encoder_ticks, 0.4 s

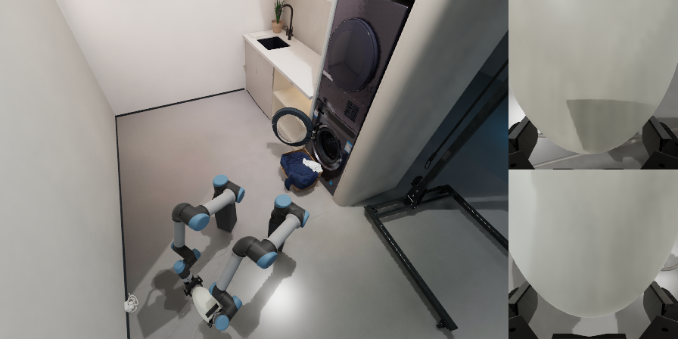R joints -18 -12 59 -134 -114 96, -747 -49 196, 17 37 -91, 92 -39 1, 78. L joints -12 -24 96 -167 -66 -78, -660 154 197, -16 -38 -91, -92 40 0, 78. Camera -968 -424 2073, 62 25 -74, 38 -93 0
1846,1907,2720,526,750,3141,78,1908,1781,3143,142,1293,1165,78

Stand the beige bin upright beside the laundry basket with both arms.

1837,1883,2743,530,742,3161,78,1917,1757,3173,120,1301,1185,78
